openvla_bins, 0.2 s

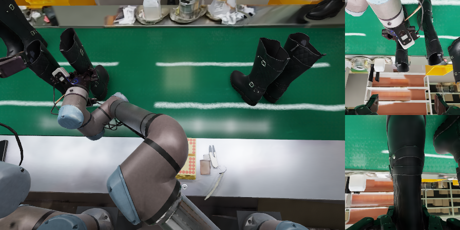R -398 -211 779, -17 -74 65, -98 16 -8, 45. L -411 -146 428, 0 -59 80, -100 2 1, 88. Camera 780, -2 -48 -88

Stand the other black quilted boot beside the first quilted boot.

127 129 128 128 128 128 13 128 128 128 128 128 128 255
